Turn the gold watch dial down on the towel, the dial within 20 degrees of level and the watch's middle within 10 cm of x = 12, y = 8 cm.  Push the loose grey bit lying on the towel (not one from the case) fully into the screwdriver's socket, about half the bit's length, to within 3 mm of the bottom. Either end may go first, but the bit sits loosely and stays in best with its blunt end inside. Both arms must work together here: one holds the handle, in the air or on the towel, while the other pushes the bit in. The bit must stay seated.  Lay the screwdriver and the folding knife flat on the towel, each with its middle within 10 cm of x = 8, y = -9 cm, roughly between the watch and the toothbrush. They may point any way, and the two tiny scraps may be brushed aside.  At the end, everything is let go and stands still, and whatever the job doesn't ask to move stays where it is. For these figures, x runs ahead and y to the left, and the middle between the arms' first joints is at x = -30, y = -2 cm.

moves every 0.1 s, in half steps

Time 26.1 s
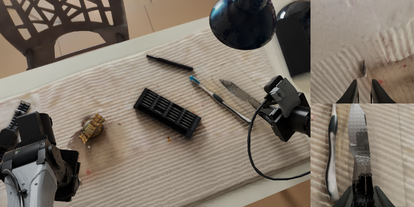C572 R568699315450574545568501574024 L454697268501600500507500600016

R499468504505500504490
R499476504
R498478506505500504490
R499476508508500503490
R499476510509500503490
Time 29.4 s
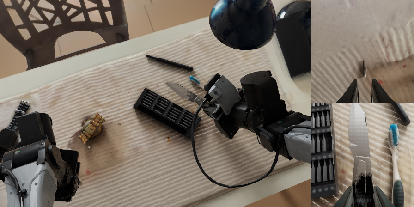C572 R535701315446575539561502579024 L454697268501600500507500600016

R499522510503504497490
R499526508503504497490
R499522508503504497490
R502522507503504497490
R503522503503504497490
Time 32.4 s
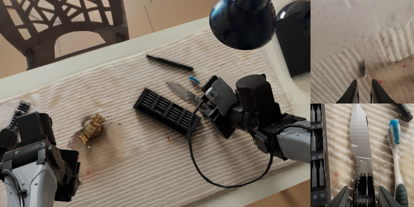C572 R535705316448575541562500578033 L454697268501600500507500600016

R502460501
R511450510500502500492
R517446523502502501492
R522458527502502501495
R525474524
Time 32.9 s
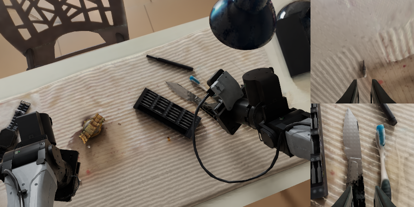C572 R538700318450576542565500576025 L454697268501600500507500600016

R519480517502498501500
R513480517
R508478520506496502500
R504476518505496504500
R504478518505496504500
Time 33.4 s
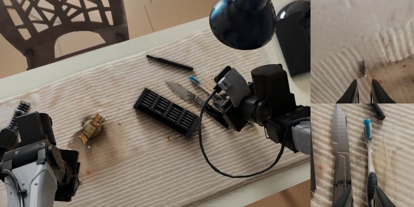C572 R542700320451576543566500575025 L454697268501600500507500600016

R506480519
R504480518
R501482515
R496484511
R495486509
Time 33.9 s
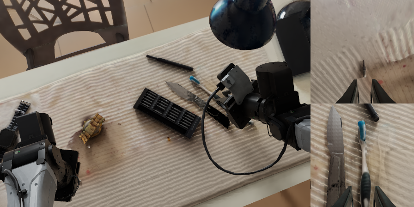C572 R543699321451575543566500575025 L454697268501600500507500600016

R495486509
R497486509
R497488508
R499494504
hold
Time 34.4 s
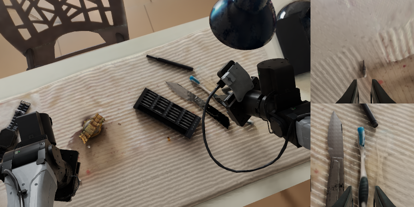C572 R542698322449574543564500576025 L454697268501600500507500600016

hold
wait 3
R499504502
R499510502
R499520504
R499526504
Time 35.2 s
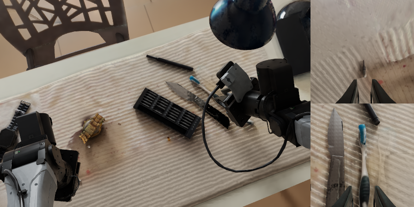C572 R542699322449575542564500577025 L454697268501600500507500600016

R498526506
R499518504
R500518500
R501520498
R502526494
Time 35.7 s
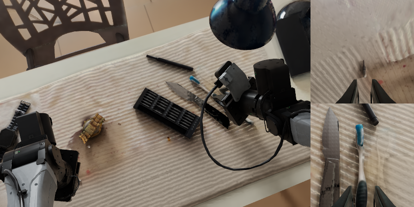C572 R542702324449574543564500577025 L454697268501600500507500600016

R503524492
R503520492
R502518494
R503516492500502500495
R503516491498502499495
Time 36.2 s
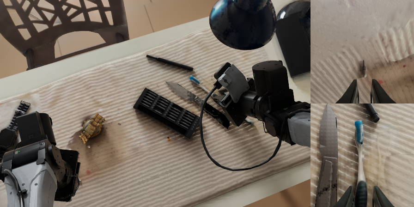C572 R542704324449574543564500577021 L454697268501600500507500600016

R503512491498502499494
R503512492498502499494
R503512491498502499494
R503512492498502499494
R503510492498502499495
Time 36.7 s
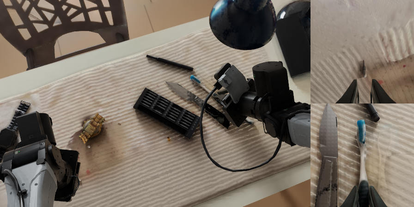C572 R542704324449574544564499577013 L454697268501600500507500600016

R505510493
R505510493
R505510493497502497507
R505510493
R506510494
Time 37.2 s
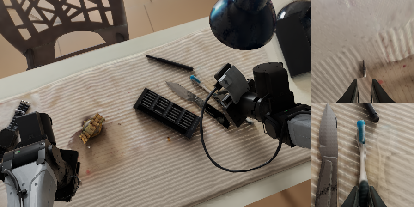C572 R542704324448573544564499576013 L454697268501600500507500600016

R506510494
R505510493
R505508493
R505508493
R505508493
R505508493
R505508493
R505508493
R505508493
R505508493
R504506495
R504506495
R501506496
R501504496
R501504496
R503504497
R503504497
R501504496
R501504496
R501504496
R501504496
R503504497
R505502498
R510500501498504499500
R515498505498506499500
R521500507498510499500
R522500510498512499500
R527500514498516499500
R530500517498518499500
R534502518498520499500
R530504517501518498500
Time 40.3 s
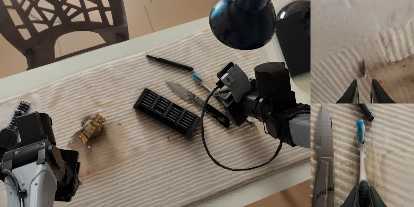C572 R543704324449573545567501574013 L454697268501600500507500600016

R528506516501516496500
R525504513501514496500
R525504513501512496500
R523504512501512496500
R523504512501510496500
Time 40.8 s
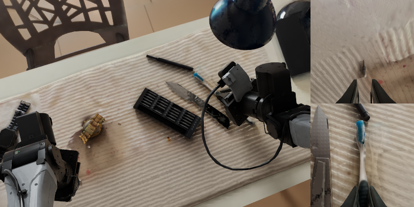C572 R543704325450573547569501572013 L454697268501600500507500600016

R523504512501510496500
R523504512499510496500
R523504512499510496500
R521504512501510496500
R521504512501510496500
R521504512499510496500
R521504512499510496500
R521504512499510496500
R521504512501510496500
R521502512501510496500
R519498511499510496500
R518492510499510496500
R516486508501510496500
R518486510501508496500
R518486510501506498500
R515488512
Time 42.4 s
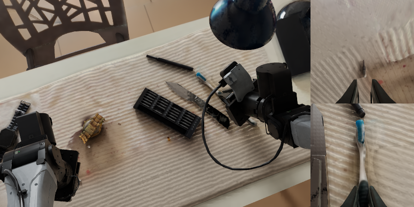C572 R545704325453574547571500571013 L454697268501600500507500600016

R514492514
R512494513
R511496512
R511496512
R509494512
R509494512
R507494511
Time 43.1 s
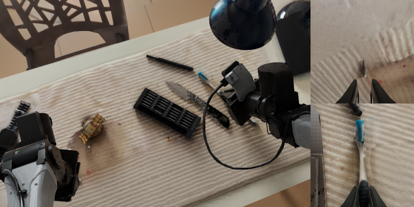C572 R546704325453574548571500570013 L454697268501600500507500600016

R507496511
R507496511
R503496510
R501496509
R499496508
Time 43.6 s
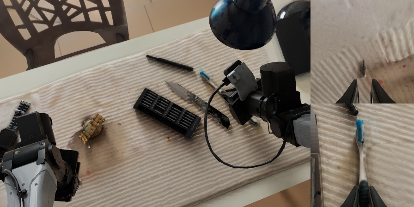C572 R547704325453574548572501569013 L454697268501600500507500600016

R497496508
R497494508
R497494508
R499494508
R497494508
R498496506
R499496504
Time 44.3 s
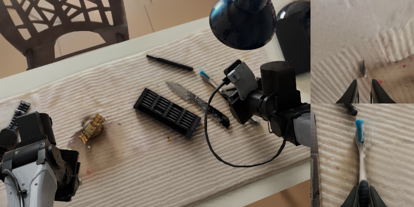C572 R547704326454575548572501569013 L454697268501600500507500600016

hold
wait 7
R499498502502500501514
R499498502502500501514
R497494503502500501509
R488484504505498504500
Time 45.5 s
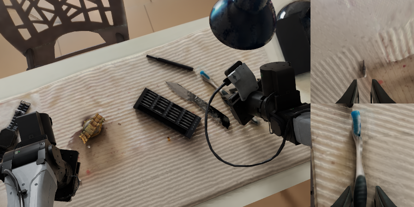C572 R548706325456577547573500568026 L454697268501600500507500600016

R488484504505498504500
R490486505505498504500
R492486506505498504500
R494486506505500504500
R494484506507500505500
R494482506507498505500
R494468506510496508500
R491458507513494511500
R478456513517488517500
R466460518518480521500
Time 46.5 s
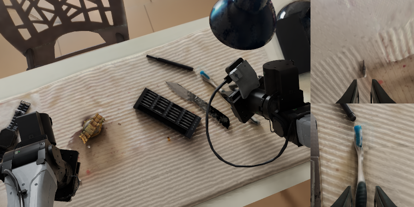C572 R547701327452573550572500570026 L454697268501600500507500600016

R449472529522470527500
R437480541525464530500
R425486550525460532500
R417476560528458533500
R414464563530458530500
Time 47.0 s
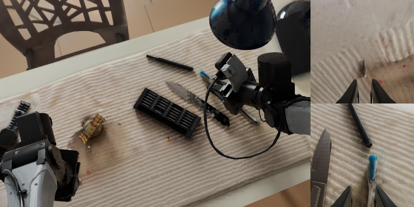C572 R537702333434561544558504581026 L454697268501600500507500600016

R412464558527460525500
R415470548519462519500
R419480537514464514500
R433488521509470510500
R447498511504474508500
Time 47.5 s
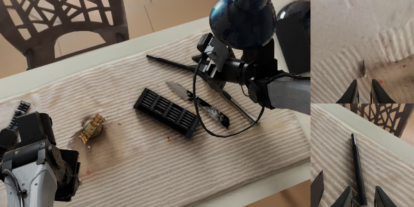C572 R524697344422550538543499590026 L454697268501600500507500600016

R456506504498478506500
R460508505499480504500
R463508502499482504500
R468506499499484504500
R473508497499486504500
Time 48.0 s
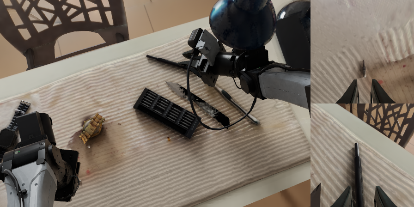C572 R518698346419549532536499593026 L454697268501600500507500600016

R475506500499486504500
R473506499499486504500
R471506503499486504500
R475506498499488504500
R481508493499490504500
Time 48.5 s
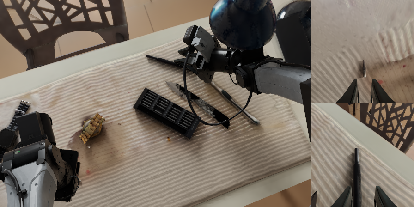C572 R516698348418549529533499594026 L454697268501600500507500600016

R486508491499492504500
R488508492499492504500
R488508492499492504500
R488508492499492504500
R489506494499494502500
R492498499
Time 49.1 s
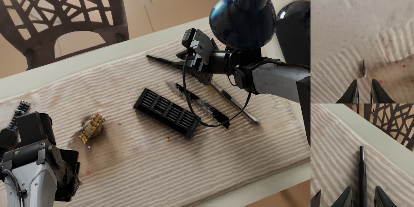C572 R515699346417549526531501595026 L454697268501600500507500600016

R495492502
R499494504
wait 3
R499502502499500497500 L498508499
R497504503 L497514501
R493510502497500490500 L496528501
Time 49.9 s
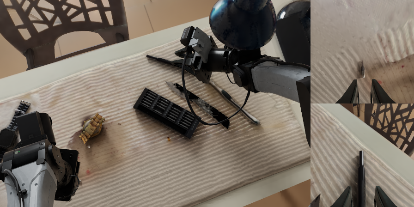C572 R514698347416548526529500596026 L454697269501600501507499600016

R489518500494500487500 L496536499
R490524499493502485500 L498542495
R496524499494504487500 L498538495
R503528499493504485500 L498538493
R504530501493504485500 L498538493
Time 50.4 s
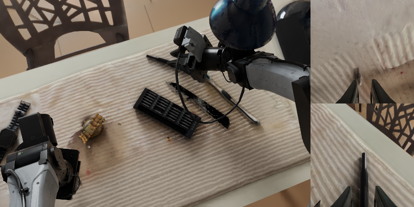C572 R511699347418552524528500596026 L454700270500600503507497600016

R501528503495504485500 L499538491494500498500
R503530499495504485500 L500536489492500497500
R505532498495504485500 L500532489494500498500
R506530500496504488500 L500528489494500498500
R506524500495504490500 L500524487494500498500
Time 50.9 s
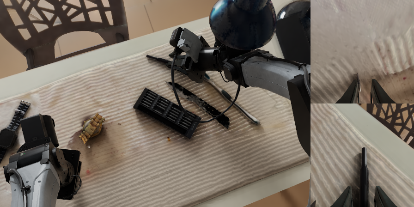C572 R510702347421556523528500596026 L454703270500600503507497600016

R506520500496504492500 L500522489492500497500
R506514500498504493500 L500522487492500497500
R506512502498504493500 L500522487492500497500
R504512499498504495500 L500518489494500498500
R504510499498504495500 L499510491
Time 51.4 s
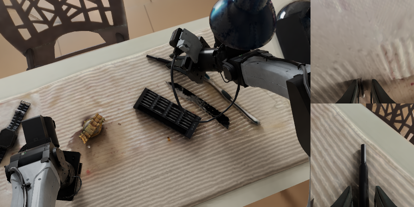C572 R511703347422558523529500596026 L454705269501600501507499600016

R504510499 L499504496
R504508499
R503506499
R503504499
hold
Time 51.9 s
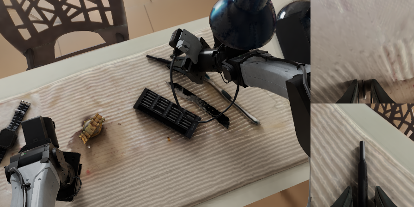C572 R511704347423560524530500595026 L454705269501600500507500600016

hold
hold
R501502498 L500502500
R500504500 L497504501
R500504500
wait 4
R500500500502500501493 L498502499500500500494
R500500500502500501493 L498502499500500500494
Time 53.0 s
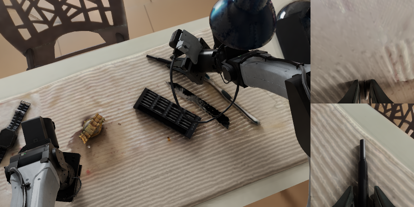C572 R511705347423560524530500595022 L454706268501600500507500600012

R500500500502500501487 L499502502500500500491
R500500500500500500488 L501502503500500500493
R500500500500500500491 L501502503500500500495
R501500498500500500493
R500500500500500500495
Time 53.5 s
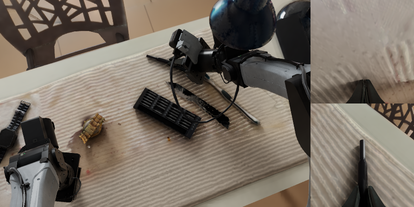C572 R511705347423560524530500595011 L453706268501600500507500600003

R500500500500500500495
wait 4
R500498500 L502496501
R501494498 L503492499
R499482497501500503490 L503478497
R499472496 L503466497
R498460489503500510490 L502452494
R496446482504498514490 L505440493
R496442482505498517490 L503438497
R491440488507498517490 L503438499506500502498
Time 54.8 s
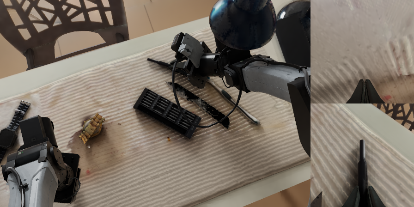C572 R512704344422558523530502595011 L454703267502600498507502600003

R490440499510498514490 L501448498506500502498
R490444503509498512490 L500456500506500502498
R490446505509498510490 L500462500506500502498
R492450504507498509490 L499462504508500503498
R492452504507498509490 L499462504508500503498
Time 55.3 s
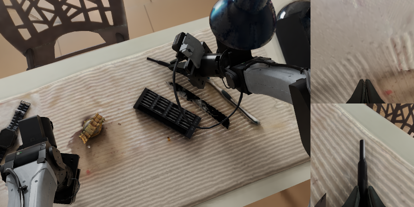C572 R512703344421556524531502595011 L454701266502600497507503600003

R493452502507498509490 L501462504508500503498
R492458504508498507490 L498466506508500503498
R495474502505498504490 L499480504
R498494499 L500494500
R501506498 L503502497
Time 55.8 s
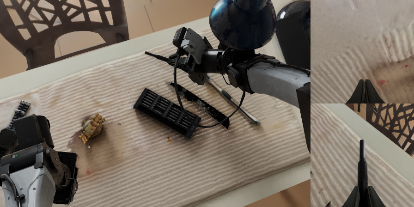C572 R511696344418552525530500596011 L454697267501600501507499600003

R501506498
R501506498
R501506498
R501506498
R500506500
R500506500
R501506498
R500506500
R497504490
R495502483
R488500462500504500490 L501502503
R485494446500508500490 L503502503
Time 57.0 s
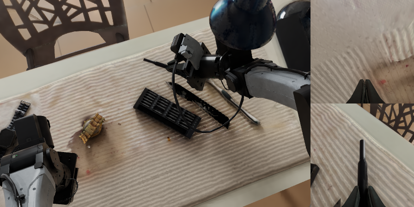C572 R510699339419554523529503596011 L454697267501600501507499600003

R480480438504512501490 L516502516498506499498
R475466444509514503490 L526500528498510499498
R481464446512518502490 L543500547498516499498
R488470445511520500490 L552500557498520499498
R496476471508518501490 L537504539496512499498
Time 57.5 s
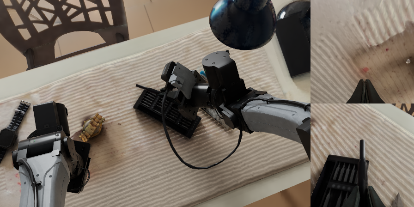C572 R505698321421557524531503595011 L461696274500600502518498598003

R498478470507520498490 L536504536496512499498
R500480464507522498490 L540504537494512498498
R504484465505518498490 L532504535494510498498
R498484457505518498490 L541504540494512498498
R500484458505520498490 L543504541494514498498
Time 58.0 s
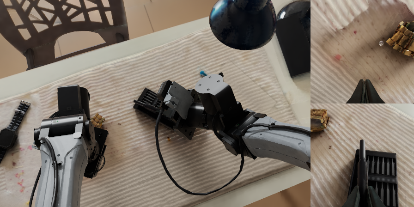C572 R504697310425560528537502593011 L468695282501600502527498596003

R504488465505518498490 L535504534494510498498
R500486458505518498490 L535508540494512498498
R502488458505522498490 L530510540492512497498
R505490468505520498490 L521510535494510498498
R504500476504518499490 L524512540494512498498
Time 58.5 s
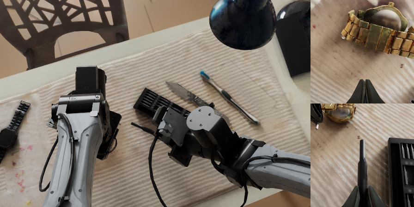C572 R503697296428563530540501592011 L473695291501600502534498594003

R506510489504520499490 L525512543492514497498
R510526497504518499490 L528514559494516498498
R503532503504512501490 L530518559492518497498
R502522518505512504490 L522516533492514497498
R502522520505510504490 L520516528492514497498
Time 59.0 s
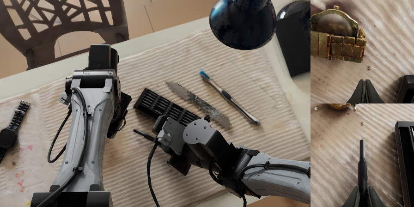C572 R504703293431565533544501590011 L477696303501600503542497591003

R502514518507508505490 L517516523491512497498
R500512519507508505490 L518516526492512497498
R500510517507508505490 L520526516492510497498
R503510516506508502490 L518530502490508499498
R506508513504508501490 L517532500492506497498
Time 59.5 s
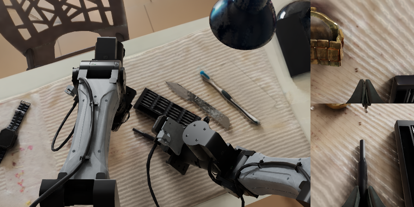C572 R503704294430563534545501589011 L480698307501600501546498589003

R507508511504506501490 L515532499494504498498
R507508511504506499490 L511530498494504498498
R507508511504506499490 L512534496
R507508511503506499490 L511538493494502498498
R507508511503506499490 L512540491494502498498
